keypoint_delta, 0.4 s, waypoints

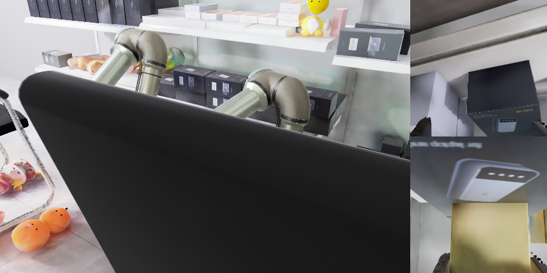R 348 733 1322, 54 28 79, -83 0 56, 67. L -182 729 1444, 60 67 43, -58 0 81, 84. Camera 1012, 0 45 89, 100 0 0

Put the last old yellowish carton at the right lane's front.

R496489495493500504508500494 L500499500497500504503501497
